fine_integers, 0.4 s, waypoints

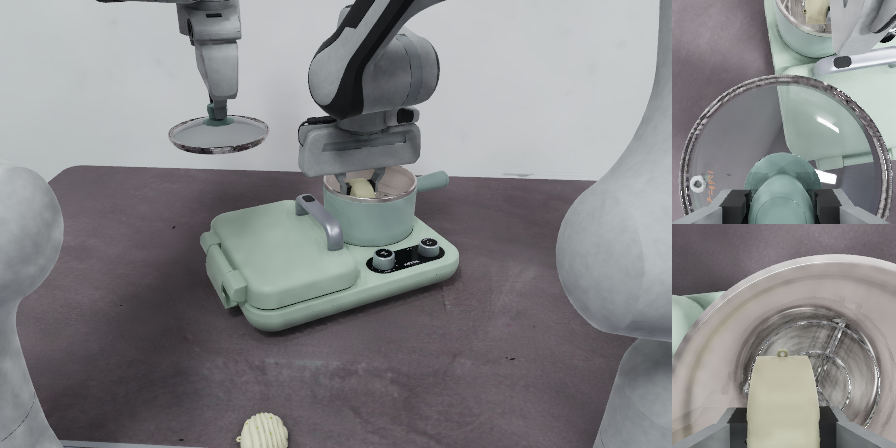R 521 -29 134, -1 2 -100, 41 -91 -2, 32. L 509 191 271, -1 0 -100, -93 -37 0, 33. Camera -335 -46 536, 87 6 -48, 6 -100 0
52129,-2948,13390,-30527,-6632,104,3243,50864,19051,27093,-25983,17639,107,3284

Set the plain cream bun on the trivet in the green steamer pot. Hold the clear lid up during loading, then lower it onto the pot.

52916,-2614,12207,-30721,-6684,14,4678,50872,19064,27093,-25985,17623,99,1360
